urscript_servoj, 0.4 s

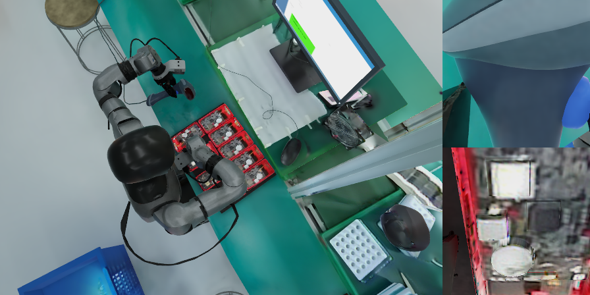R joints -94 -13 99 -17 -9 20 66, 151 41 23, 0 -1 -100, -6 100 -1, 77. L joints 14 81 29 -6 -36 70 -69, 181 296 83, 21 -47 -86, -32 -86 39, 53. Camera 119 -185 1114, 11 20 -97, 88 -47 0
servoj([-1.6319, -0.2339, 1.7203, -0.2930, -0.1549, 0.3536, 1.1444]) # right
rq_move(10) # right
servoj([0.2476, 1.4093, 0.5063, -0.1067, -0.6365, 1.2241, -1.1983]) # left
rq_move(84) # left

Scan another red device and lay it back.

servoj([-1.6274, -0.2295, 1.7298, -0.2885, -0.1641, 0.3476, 1.1363]) # right
rq_move(183) # right
rq_move(217) # left
